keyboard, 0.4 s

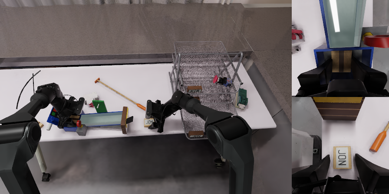R 31 754 383, -53 85 -2, -2 0 100, 60. L -341 747 389, 10 100 -1, -9 0 -100, 42. Camera 773, 1 82 58, 100 -1 0

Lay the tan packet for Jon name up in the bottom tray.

R> d1 f1 x15 L> x7
